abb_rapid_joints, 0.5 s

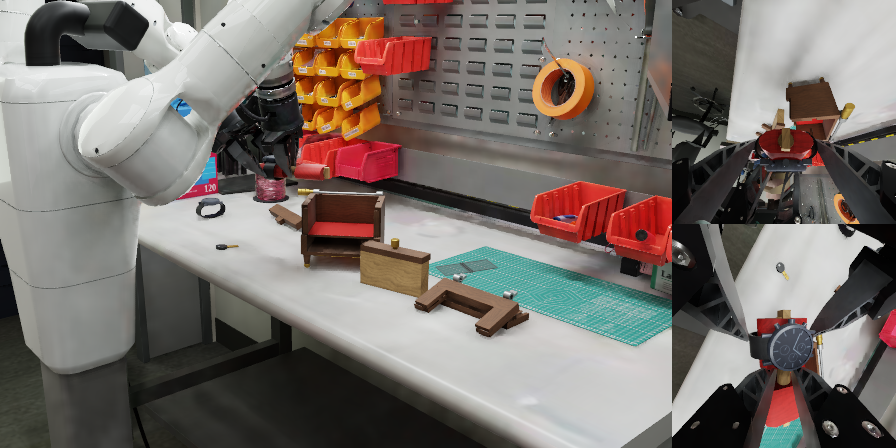R joints 48 -70 -27 -100 50 38 57, 428 24 196, 31 14 -94, 85 41 33, 16. L joints 101 75 -88 -118 56 9 42, 410 63 196, 29 -63 -72, 90 43 -1, 70. Camera -434 -978 471, 67 69 -28, 72 -70 0
T_ROB_R: MoveAbsJ [48.2,-70.4,-26.7,-99.6,50.3,38.0,57.0], vmax, fine, tool0;
T_ROB_R: g_MoveTo 15.8;
T_ROB_L: MoveAbsJ [100.7,75.3,-87.5,-118.1,56.3,8.9,42.2], vmax, fine, tool0;
T_ROB_L: g_MoveTo 70.2;

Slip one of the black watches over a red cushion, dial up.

T_ROB_R: g_MoveTo 0.0;
T_ROB_L: MoveAbsJ [101.0,75.6,-88.1,-117.9,56.0,8.8,42.0], vmax, fine, tool0;
T_ROB_L: g_MoveTo 83.0;
